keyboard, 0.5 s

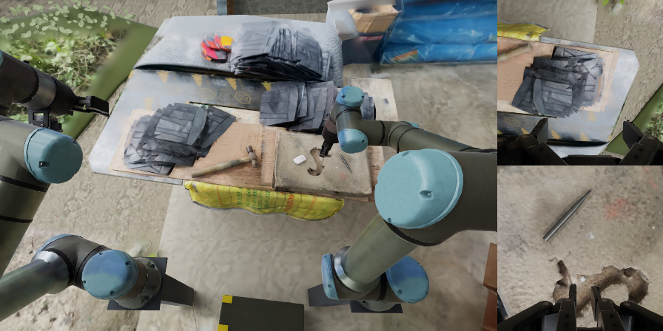R 314 866 565, 0 100 0, -47 0 -88, 19. L -409 523 462, 0 88 47, -100 0 1, 88. Camera 935, 1 86 50, 100 -2 0

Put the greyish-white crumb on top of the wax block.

R> a1 f27
